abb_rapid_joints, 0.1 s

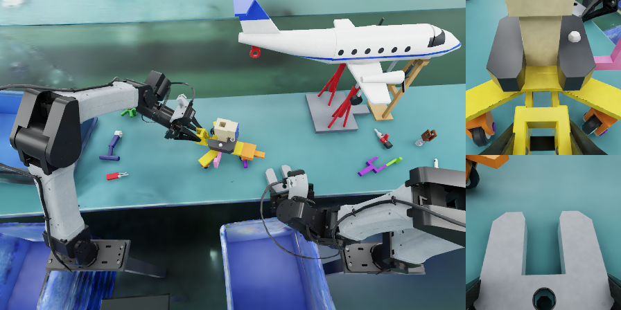R joints 74 96 21 27 48 40, 200 -153 16, 83 22 -50, 26 -97 0, 82. L joints -21 122 86 -43 59 77, 343 112 89, -22 -84 -50, -97 25 0, 32. Camera -85 -3 714, 49 1 -87, 1 -100 -1
T_ROB_R: MoveAbsJ [74.0,96.5,21.0,26.6,47.7,40.5], vmax, fine, tool0;
T_ROB_R: g_MoveTo 82.0;
T_ROB_L: MoveAbsJ [-21.3,121.9,86.4,-43.4,59.1,77.3], vmax, fine, tool0;
T_ROB_L: g_MoveTo 32.0;

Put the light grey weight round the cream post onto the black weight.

T_ROB_R: MoveAbsJ [74.0,92.5,22.2,19.2,47.6,41.2], vmax, fine, tool0;
T_ROB_R: g_MoveTo 70.3;
T_ROB_L: MoveAbsJ [-21.5,119.3,82.1,-36.3,58.5,71.2], vmax, fine, tool0;
T_ROB_L: g_MoveTo 20.0;
